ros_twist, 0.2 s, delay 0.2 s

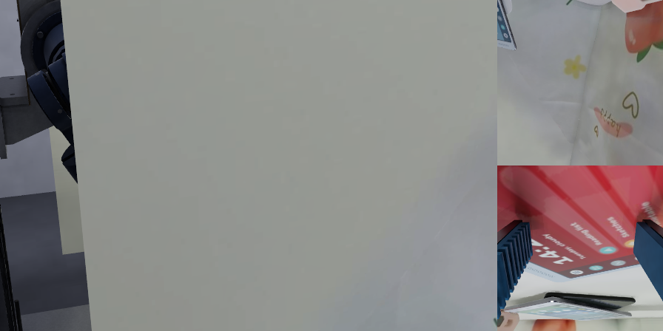R 324 14 25, 16 62 -77, -97 24 -1, 49. L 581 -10 169, 21 -94 -27, 94 27 -20, 92. Camera -90 -1455 742, 28 88 -37, 95 -30 0

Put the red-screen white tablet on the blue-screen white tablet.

right_twist: {linear: {x: -0.026, y: 0.006, z: -0.002}, angular: {x: 0.00, y: 0.00, z: 0.00}}
right_gripper: {position: 0.050}
left_twist: {linear: {x: 0.000, y: 0.000, z: 0.000}, angular: {x: 0.00, y: 0.00, z: 0.00}}
left_gripper: {position: 0.092}
